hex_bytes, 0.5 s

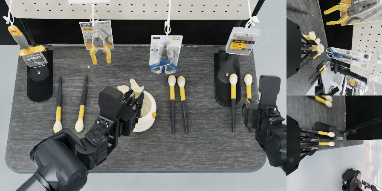R 325 1113 441, 3 77 64, 100 -1 -4, 23. L -16 984 416, 45 41 79, 89 -11 -45, 8. Camera 1143, 0 92 39, 100 0 0

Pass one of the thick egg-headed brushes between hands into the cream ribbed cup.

7B081485980A80080FFFF800800800800800800AAB
